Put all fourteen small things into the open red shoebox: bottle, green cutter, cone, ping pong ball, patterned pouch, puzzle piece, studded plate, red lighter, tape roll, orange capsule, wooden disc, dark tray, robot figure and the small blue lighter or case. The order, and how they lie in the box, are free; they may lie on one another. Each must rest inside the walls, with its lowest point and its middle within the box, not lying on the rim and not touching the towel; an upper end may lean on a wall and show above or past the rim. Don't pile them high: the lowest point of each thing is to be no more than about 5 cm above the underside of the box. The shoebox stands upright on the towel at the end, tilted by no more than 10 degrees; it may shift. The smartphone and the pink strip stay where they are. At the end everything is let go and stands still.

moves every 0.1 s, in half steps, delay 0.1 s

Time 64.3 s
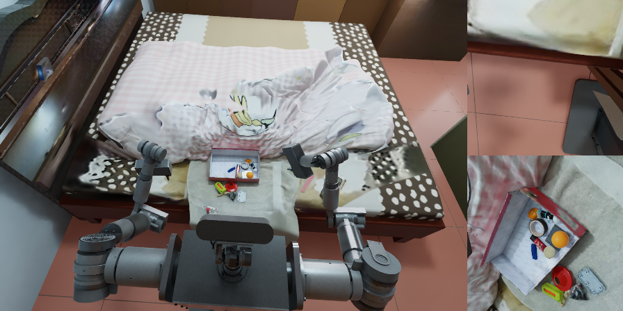C556 R570751416476582553546557432080e616756345 L417778403496600507599504510071e408763349

L577450509516470509486e561480521
L573454508516468509500e552476520
L541474504509484505500
L516492501
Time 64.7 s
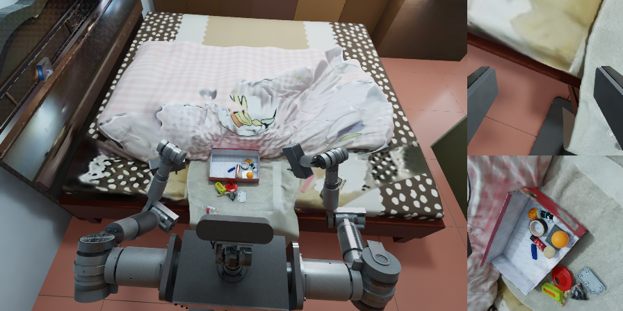C556 R570751416476582553546557432080e616756345 L431769404487598516594507533049e420759353

hold
hold
L509504505e502498501
L534512512499498502500e510496503
L564524522501494504500e522492504
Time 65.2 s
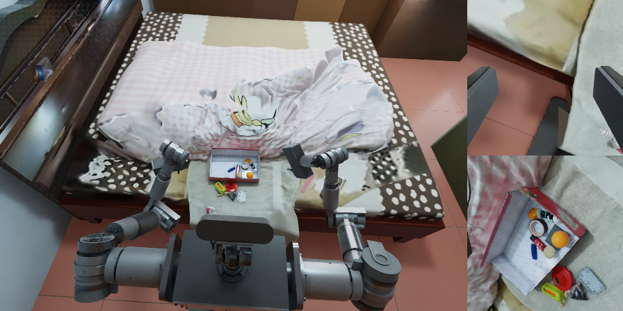C556 R570751416476582553546557432080e616756345 L434769405487598516594507534048e422758353

L596536527503492505500e532490505
L618548525503490505500e540486506
L630558519505488506500e546484506
L631566508506486506500e548482506
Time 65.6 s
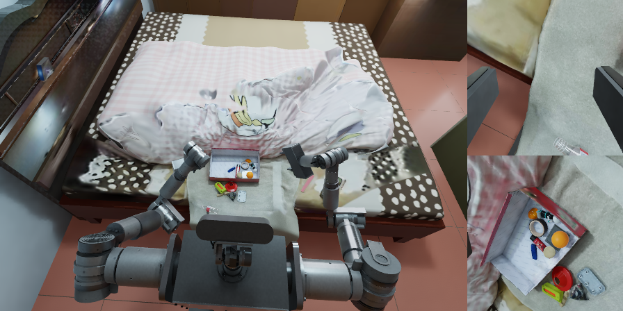C556 R570751416476582553546557432080e616756345 L458780411482597518590509544048e429756355

L626572498506486506500e549480504
L612572494506486506500e549478504
L593566491508486507500e545480503
L572556489508486507500e537482501
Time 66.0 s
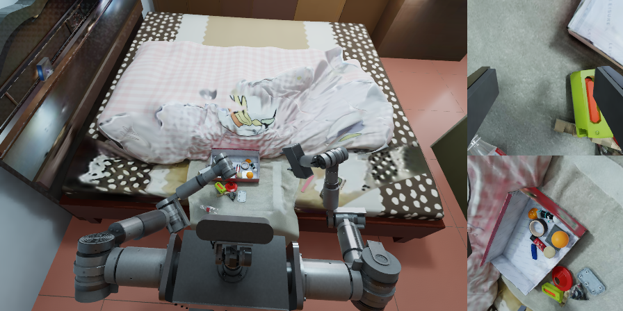C556 R570751416476582553546557432080e616756345 L480793411477595520584509554048e437753355

L551544490507490504500e529486500
L528524496506494502500e517492499
L509510498e506498500
hold
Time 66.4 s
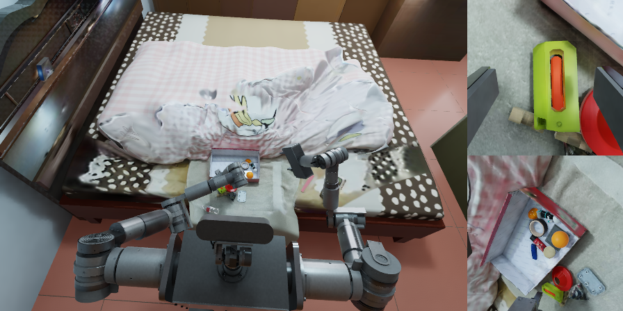C556 R570751416476582553546557432080e616756345 L489801410473594523580508560048e442750355

hold
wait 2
L502512501
L501524502501498498500
L499526502503498497500
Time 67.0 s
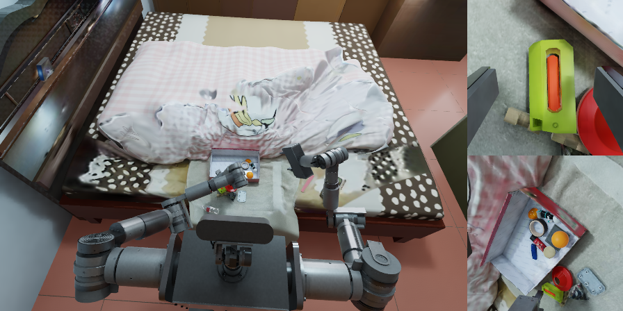C556 R570751416476582553546557432080e616756345 L489802410474594523580507560048e442750355

L500524500503498497500
L500526500503496497500
L500528500503496497500
L498528499501496496500
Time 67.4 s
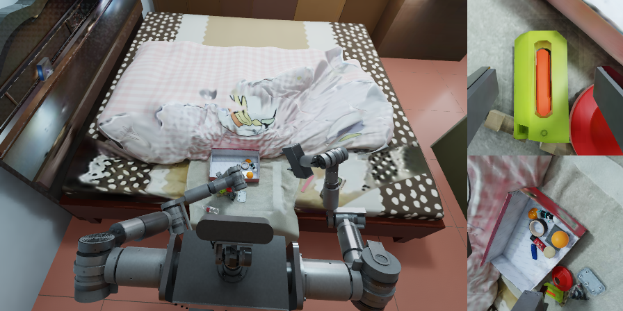C556 R570751416476582553546557432080e616756345 L491807410476594525579503562048e441753353

L496528499501496496500
L499528498504498495500
L499528498
L497528497
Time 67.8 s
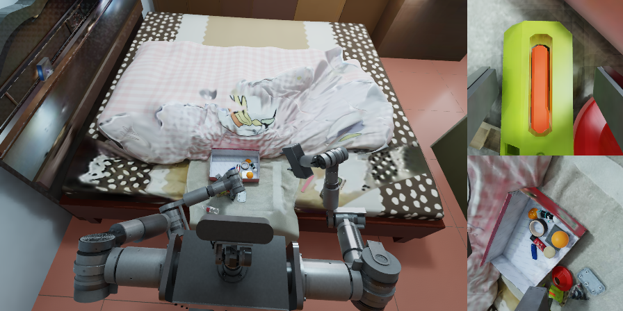C556 R570751416476582553546557432080e616756345 L490812411479594526577500563048e439756351

L498516499499500502478e508508488
L498506499499500502478e510506488
L501502498500498500491
L502500499500500500492
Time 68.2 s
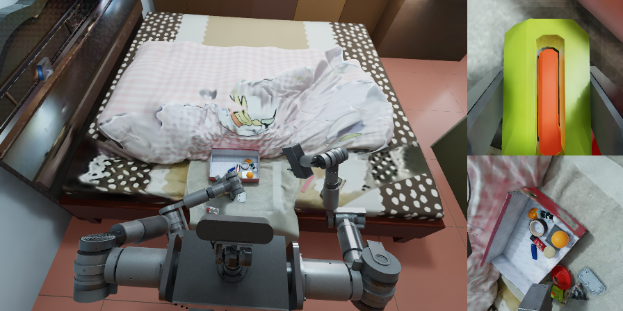C556 R570751416476582553546557432080e616756345 L489815411478594527577500564034e439757350

L501478498500500500492
L500454500
L505424506505516497490
L504404507511532497490
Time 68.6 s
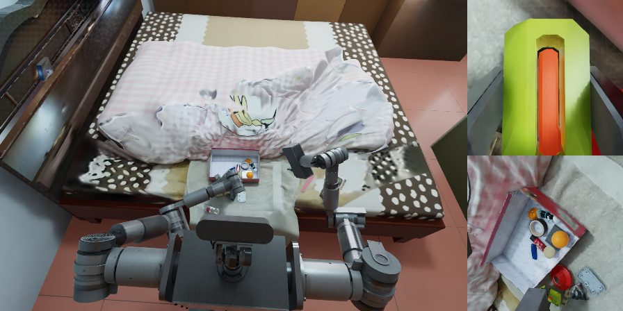C556 R570751416476582553546557432080e616756345 L490809410478594527578500562034e439756351

L506402521515536498490
L508406536515536500490
L512422556513536500490
L515438569513536498490
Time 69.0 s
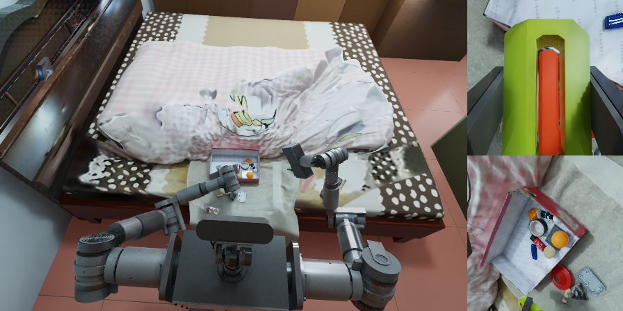C556 R570751416476582553546557432080e616756345 L492790415489591540592494539034e434753356

L506466544509518498490e490490512
L498488514e503502497
L501504498
hold
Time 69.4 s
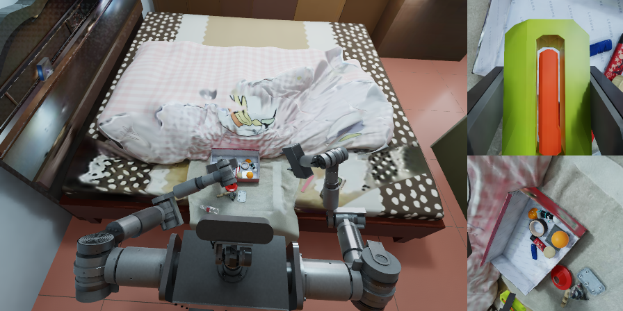C556 R570751416476582553546557432080e616756345 L493784423494589546596492528034e432750359

hold
L504506507500502500490e499498502
L515524526499510502490e500492506
L523544549499516504490e500484513
L523560568497518503490e501476517
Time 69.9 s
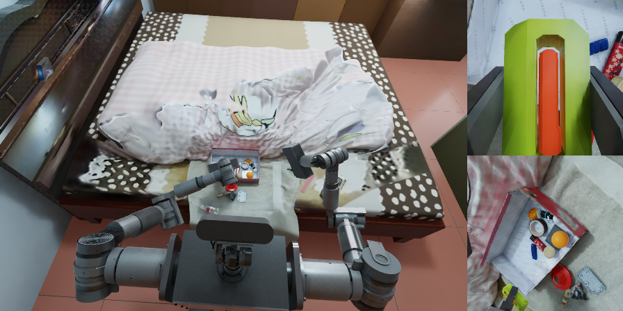C556 R570751416476582553546557432080e616756345 L495788426496589545597493523034e432749360

L518568579498520501490e502472521
L509568582498518499490e500472521
L496560574500514500490e501474519
L490544560500510500490e502478515
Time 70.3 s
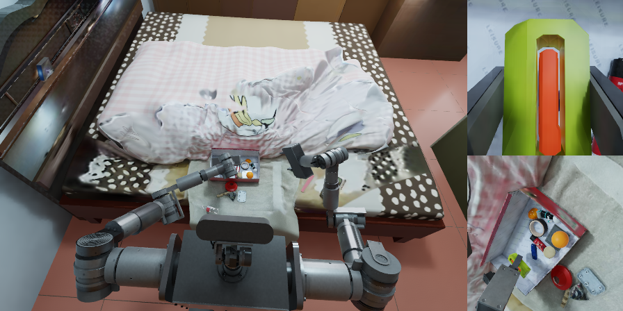C556 R570751416476582553546557432080e616756345 L500802442503590544599493508034e432744364

L490526539e502486509
L495510517e501494504
hold
hold
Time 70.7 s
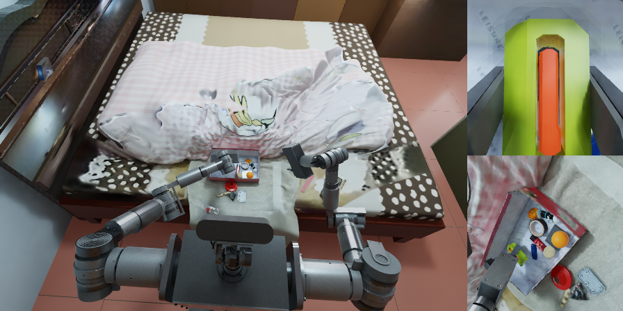C556 R570751416476582553546557432080e616756345 L498807448504590544600493505034e433741365

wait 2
L500510500
L500522500502502499490
L498516499502500501514
L497508497500500500508e508516486
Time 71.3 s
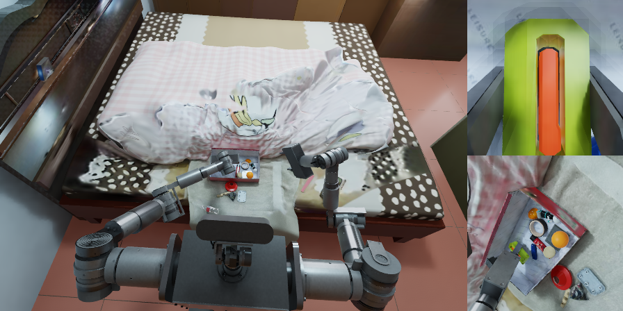C556 R570751416476582553546557432080e616756345 L499809449505589545600492504038e433742365

L500474487e502518486
L501454469
L511440449485502502537
L519440431469506507538
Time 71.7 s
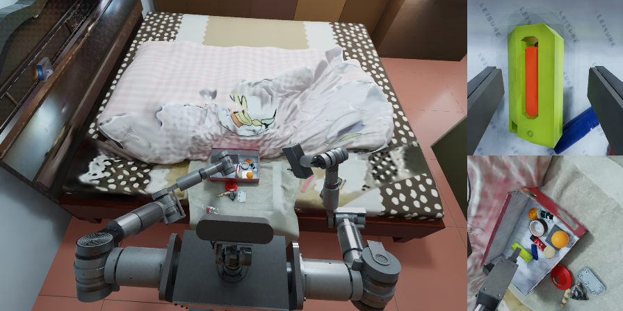C556 R570751416476582553546557432080e616756345 L498803444504591542600494504052e433744363

L513458464480504504518
L512480495
hold
hold
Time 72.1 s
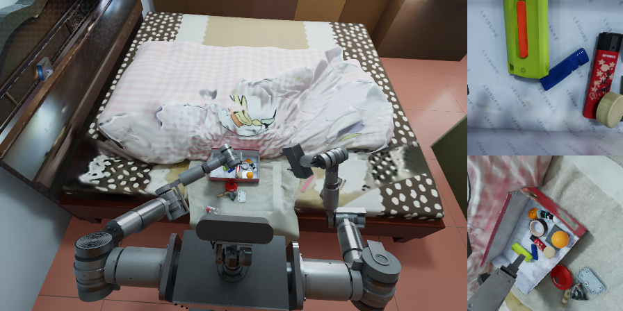C556 R570751416476582553546557432080e616756345 L501796437503595532600496502080e437740365

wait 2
L512510447489502501500e497508495
L525524349469504505500e497520489
L520524331467508507500e498524487
L509512415484506504500e496514493
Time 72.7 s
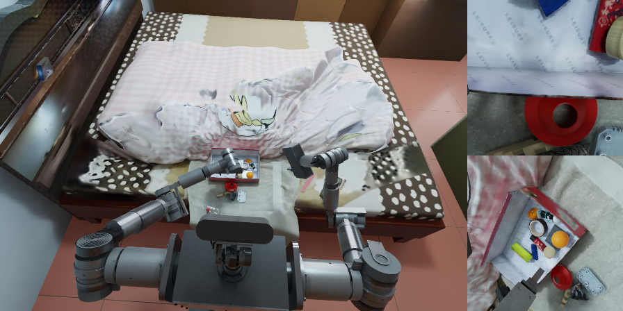C556 R570751416476582553546557432080e616756345 L503800418501598518600499501080e436741364

L501504482
hold
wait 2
L503512503
L505524504
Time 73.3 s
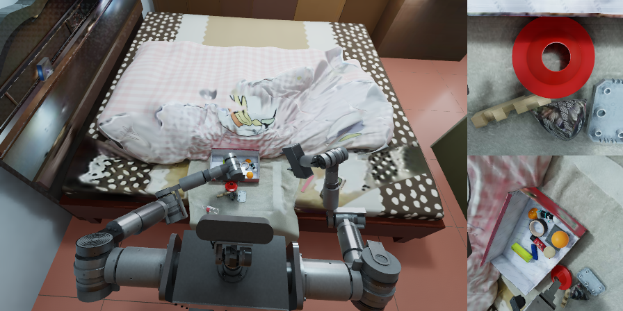C556 R570751416476582553546557432080e616756345 L504801411501599514600499499080e436743363

L505526504
L504526501
L504526501e513518483
L502528501e512520481
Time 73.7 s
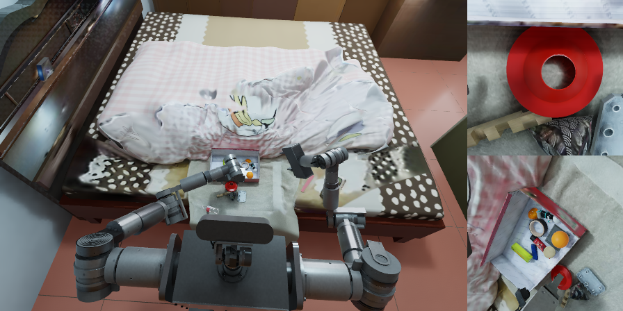C556 R570751416476582553546557432080e616756345 L504806413500599514600500500080e437744362

L506530494
L503528497
L501528498
L498530499
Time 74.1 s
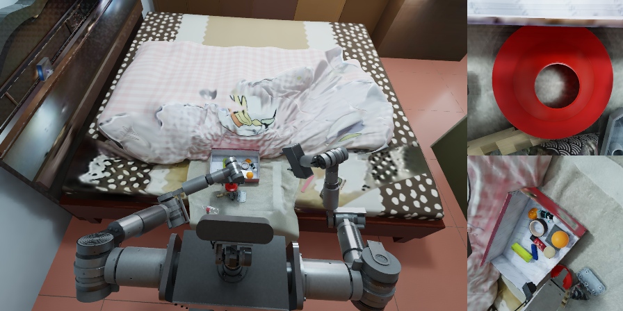C556 R570751416476582553546557432080e616756345 L505812413500599514600500500080e438747360

L498530499
L501516498500502500475
L501504498500502500475e507510490
L500500500500500500488e507508490
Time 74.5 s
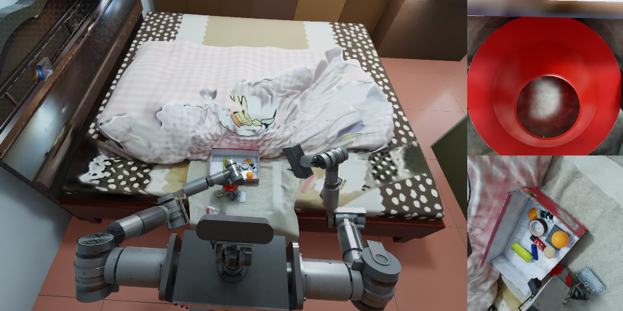C556 R570751416476582553546557432080e616756345 L505816413500599514600500499067e439748359

L503502497498500499490
L501500498500500500490
L500500500500500500490
L499474496
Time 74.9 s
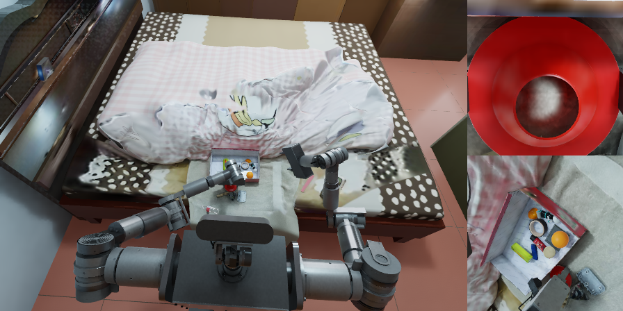C556 R570751416476582553546557432080e616756345 L505816413500599514600500499065e439748358

L500448492
L508416500509514497490
L510396507519526493490
L524402539523532492490
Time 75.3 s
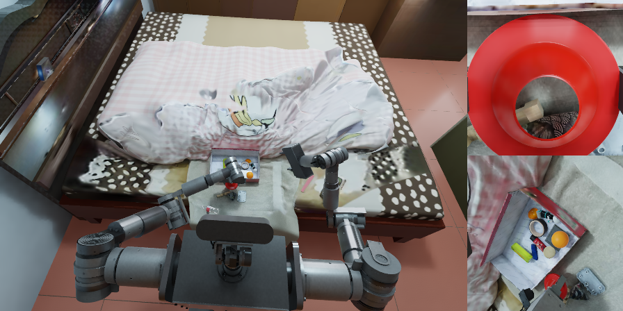C556 R570751416476582553546557432080e616756345 L507803411503598517600498492065e438747360

L532418568523532494490
L532428579523530494490
L532436579523530494490
L516466544514516496490e502486509
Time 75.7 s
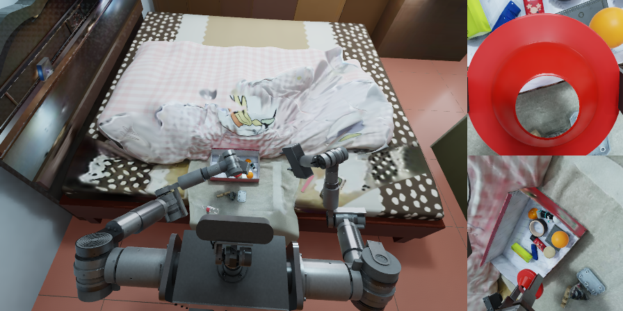C556 R570751416476582553546557432080e616756345 L514787424514594531595497468065e436741365

L502488513e505502497
hold
hold
hold
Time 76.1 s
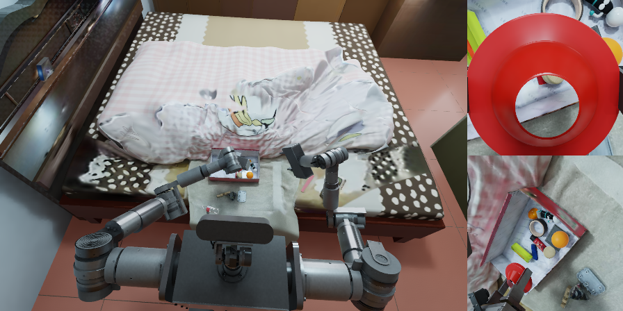C556 R570751416476582553546557432080e616756345 L514784428516592535593497464065e436739366

L504510507e504500499
L520532523503500497490e509500497
L535558542506500494490e514500494
L537576551508502494490e519500493
L531580549510504495490e519502491
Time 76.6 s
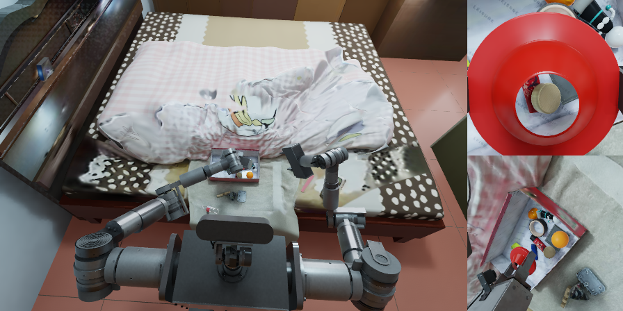C556 R570751416476582553546557432080e616756345 L519792435520590538593495464065e437739365

L523568540509504497490e517502493
L511546524e514500496
L503518509e507500498
hold
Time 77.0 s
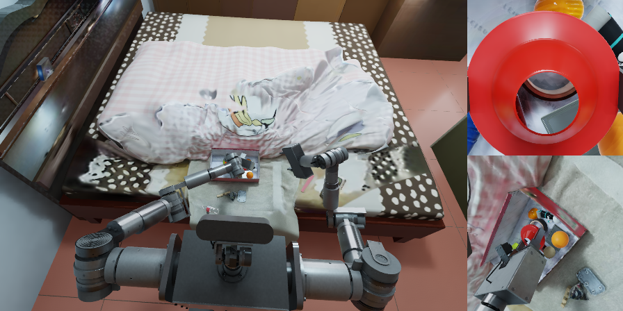C556 R570751416476582553546557432080e616756345 L523804442522588542592495461065e441739364

hold
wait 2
L500512500501500498490
L501522498
L499518498500500500514
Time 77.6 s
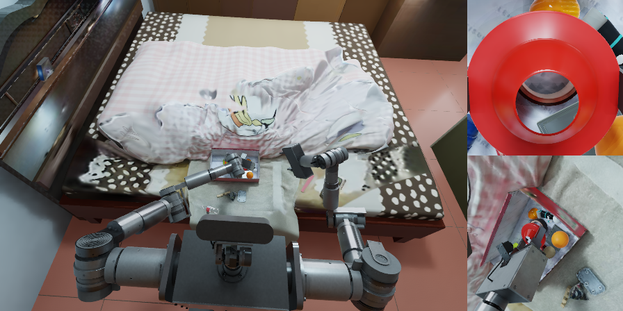C556 R570751416476582553546557432080e616756345 L524805442523588542592494461065e441740363

L500506500500500500513e508516486
L496482493e500520487
L494466479
L478452462489510503495
